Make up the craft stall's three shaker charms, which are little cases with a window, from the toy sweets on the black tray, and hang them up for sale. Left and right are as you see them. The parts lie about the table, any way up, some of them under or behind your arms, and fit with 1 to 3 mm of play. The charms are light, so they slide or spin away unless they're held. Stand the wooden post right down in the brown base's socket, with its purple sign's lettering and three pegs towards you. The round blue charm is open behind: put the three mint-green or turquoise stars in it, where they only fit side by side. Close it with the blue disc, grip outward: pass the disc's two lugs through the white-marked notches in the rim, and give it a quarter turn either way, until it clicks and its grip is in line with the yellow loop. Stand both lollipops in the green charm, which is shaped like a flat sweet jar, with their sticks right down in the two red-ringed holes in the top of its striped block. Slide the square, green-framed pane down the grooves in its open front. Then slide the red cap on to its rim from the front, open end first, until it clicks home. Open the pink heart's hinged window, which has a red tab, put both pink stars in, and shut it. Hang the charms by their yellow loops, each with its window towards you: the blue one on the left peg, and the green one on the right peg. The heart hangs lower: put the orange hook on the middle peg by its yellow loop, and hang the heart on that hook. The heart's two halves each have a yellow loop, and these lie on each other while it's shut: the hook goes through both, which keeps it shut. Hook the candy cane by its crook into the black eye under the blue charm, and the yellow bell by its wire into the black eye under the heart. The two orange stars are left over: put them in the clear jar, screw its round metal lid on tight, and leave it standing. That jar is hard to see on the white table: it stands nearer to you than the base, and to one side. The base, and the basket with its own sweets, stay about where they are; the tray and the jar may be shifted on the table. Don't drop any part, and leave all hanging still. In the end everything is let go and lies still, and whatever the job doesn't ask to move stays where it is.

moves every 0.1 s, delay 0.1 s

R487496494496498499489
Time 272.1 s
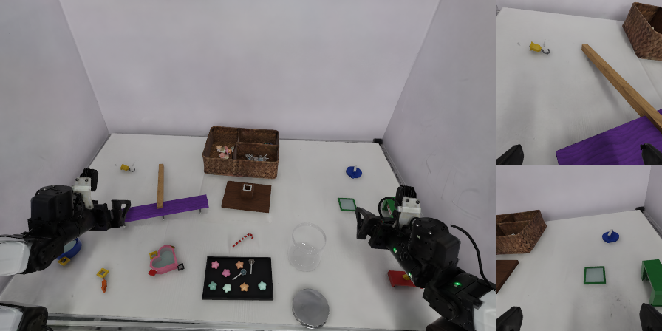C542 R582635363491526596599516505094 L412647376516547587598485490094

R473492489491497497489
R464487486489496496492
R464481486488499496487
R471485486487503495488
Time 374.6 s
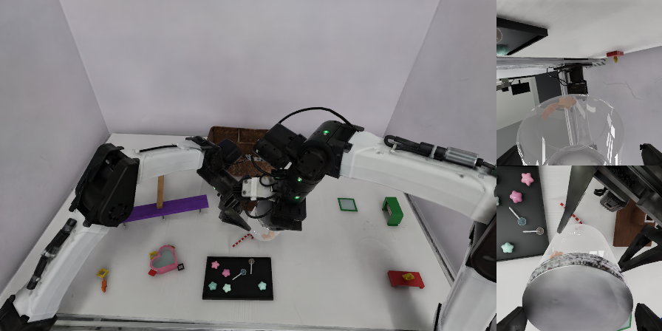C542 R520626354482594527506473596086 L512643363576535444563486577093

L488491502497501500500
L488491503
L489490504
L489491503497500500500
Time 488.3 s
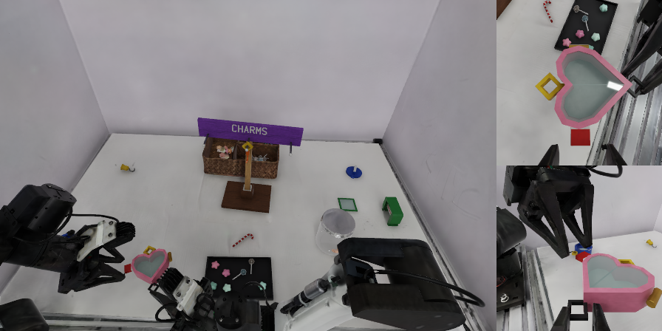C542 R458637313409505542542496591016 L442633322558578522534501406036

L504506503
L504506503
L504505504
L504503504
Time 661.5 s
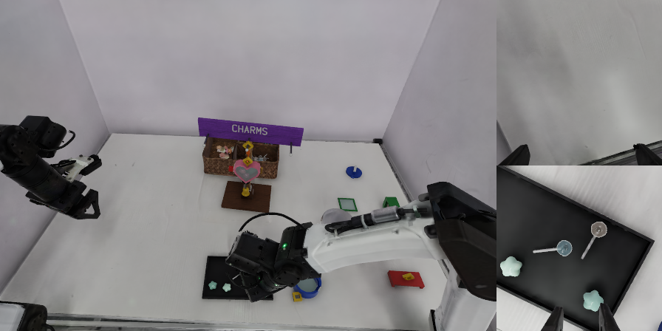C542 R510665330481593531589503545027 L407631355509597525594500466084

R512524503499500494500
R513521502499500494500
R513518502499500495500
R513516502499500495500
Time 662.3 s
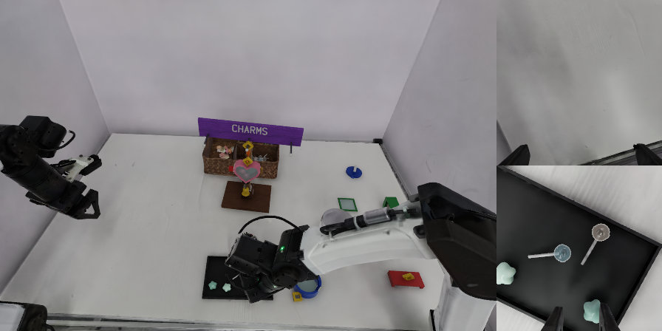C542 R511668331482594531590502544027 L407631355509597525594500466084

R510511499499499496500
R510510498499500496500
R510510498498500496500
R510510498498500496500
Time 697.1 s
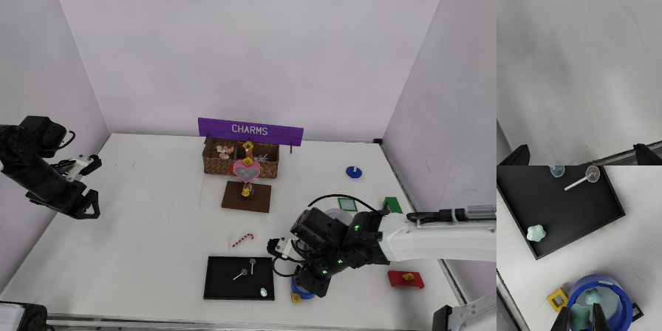C542 R534659330469594514544501590016 L407631355509597525594500466084

R520493498501496501500
R518492498501497501500
R514492498501496501500
R512494498501497501500
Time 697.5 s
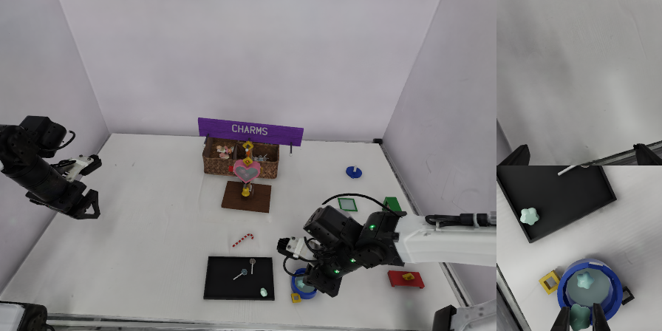C542 R540659330468594514543501590016 L407631355509597525594500466084

R512495499501497501500
R511495498501497501500
R510494499
R508494499
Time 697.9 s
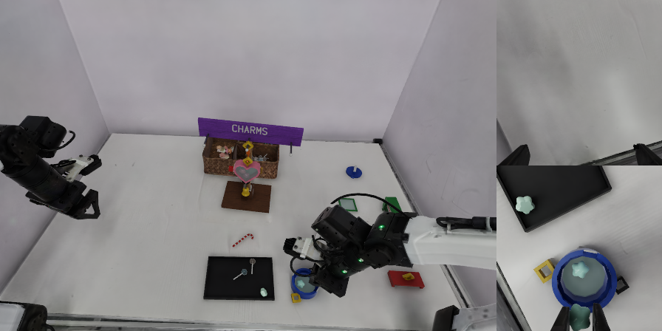C542 R543658330468594514543501590016 L407631355509597525594500466084

R506495499
R504495498
R502496498
R502495498
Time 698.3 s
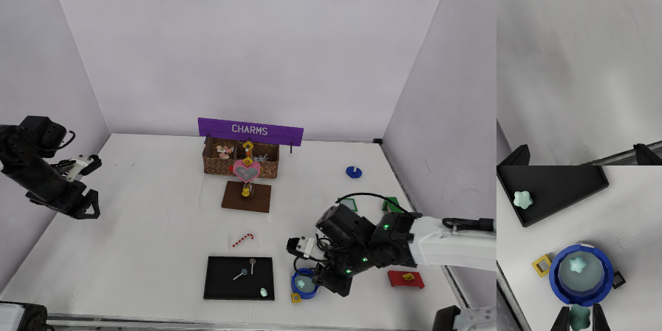C542 R544658330468594514542501591016 L407631355509597525594500466084

R501495499
R501495499
R501496499
R501498500
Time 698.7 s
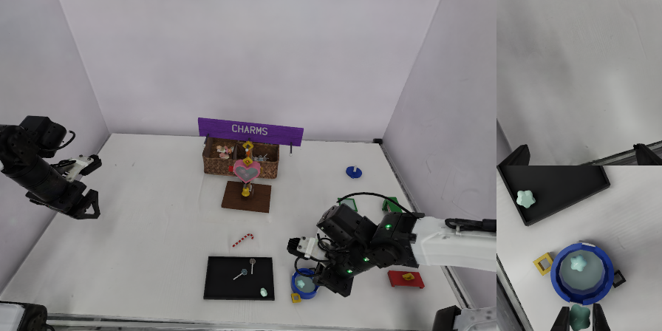C542 R544657330467593514541501591016 L407631355509597525594500466084

hold
hold
hold
hold
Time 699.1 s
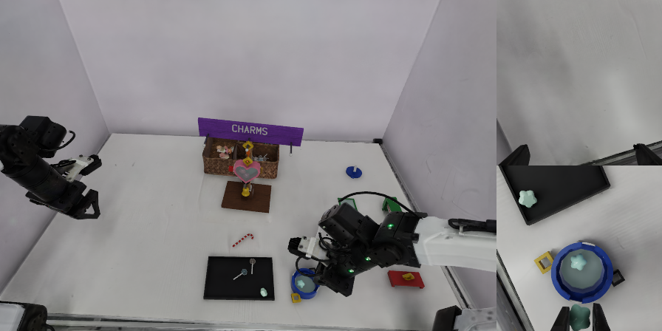C542 R544657330467593514540501591016 L407631355509597525594500466084

R496507500500506500500
R493513500500511500500
R492514501500512500500
R491514503501513500500
R491511507502514501500
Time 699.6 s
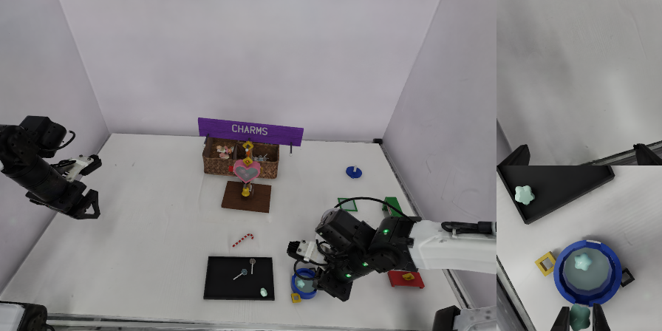C542 R544661328469594514547503588016 L407631355509597525594500466084

R491510508503513501500
R492510507503512501500
R493510507503510501500
R495510506503508501500
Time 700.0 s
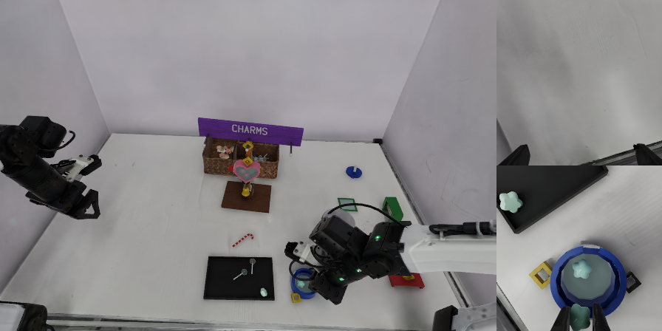C542 R543664328470594517554502584016 L407631355509597525594500466084

R495510506503506501500
R495507506503504501500
R495504506503503501500
R496503505503503500500
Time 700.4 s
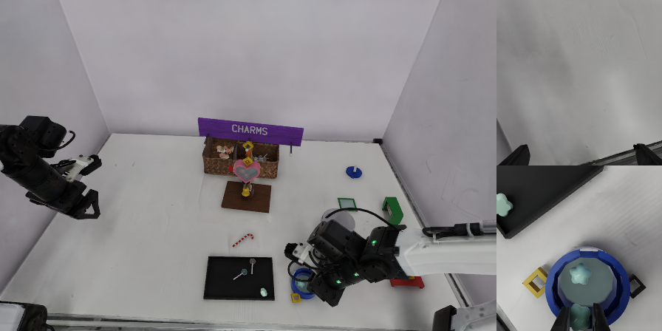C542 R542666329470594518557503582016 L407631355509597525594500466084

R497502504502503500500
R497502504502502499500
R497502503
R498502503
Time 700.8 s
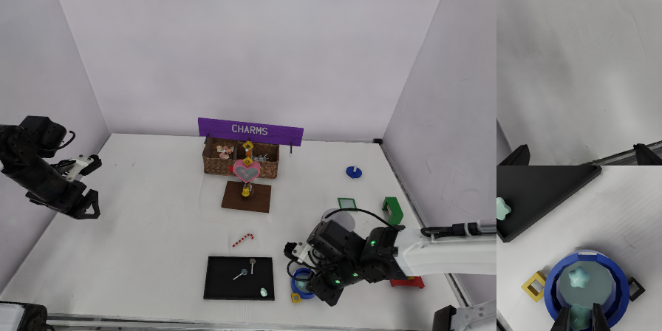C542 R542666329470593519557502582016 L407631355509597525594500466084

R498500502
R499499502
R499499501
R499499501
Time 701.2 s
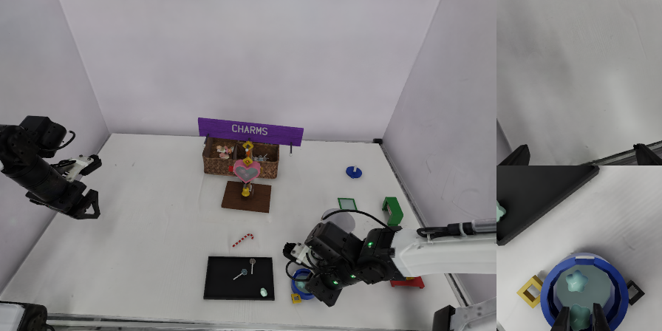C542 R542667330471594520558501581016 L407631355509597525594500466084

R499498501
R499498501
R499498501
R499498501
R499499500
R499498500
R499498501500500501514
R499499501
hold
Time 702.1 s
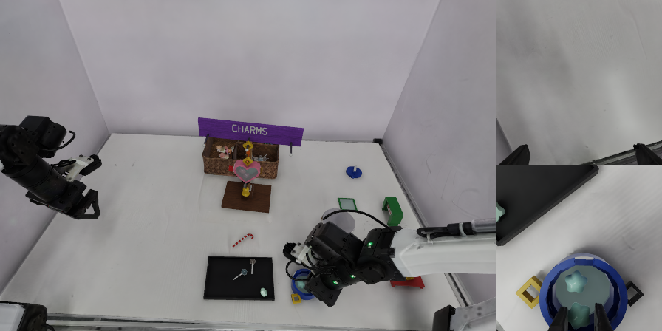C542 R542667330471594520558500581029 L407631355509597525594500466084

R499499500500500501490
R498499500500500501490
R498499500500500501493
hold
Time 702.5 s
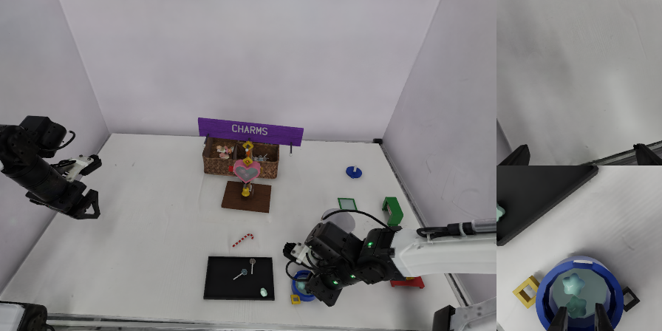C542 R542667330471594520558500581020 L407631355509597525594500466084

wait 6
R499488500
R498478500500501500500
R485475499500507500500
R476479496499513499500
R468491493498519497500
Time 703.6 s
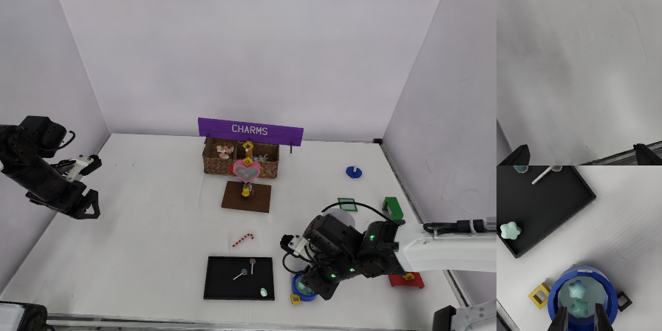C542 R537660331467592522560502580020 L407631355509597525594500466084

R469502494497524494500
R480506497497523493500
R479504500498524494500
R477502501499526495500
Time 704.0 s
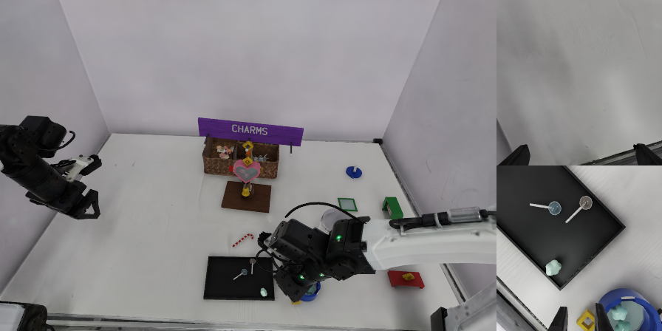C542 R523658328472593524573504568020 L407631355509597525594500466084

R480502500500522495500
R478504498500523495500
R479504499500524494500
R482503501501522494500
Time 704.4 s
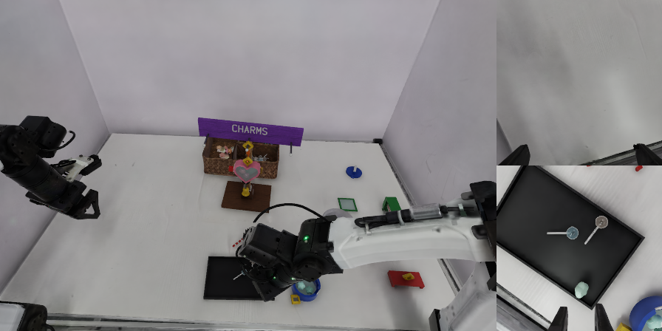C542 R511657328477593528585505552020 L407631355509597525594500466084

R480503500501522494509
R486504499500521492509
R485503500500521492506
R496505500501515492500
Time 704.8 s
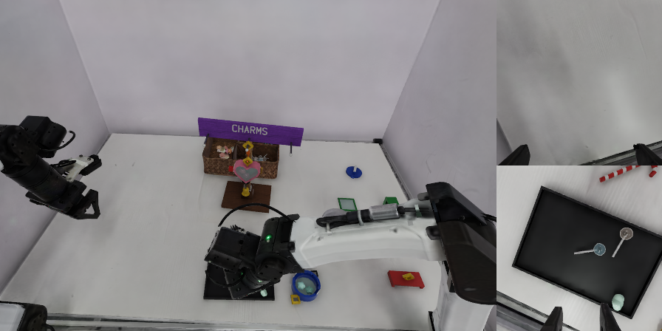C542 R498656327482594530593507536028 L407631355509597525594500466084

R503507499501513491500
R506506499501512491500
R500504500502511492500
R500505500502509493500
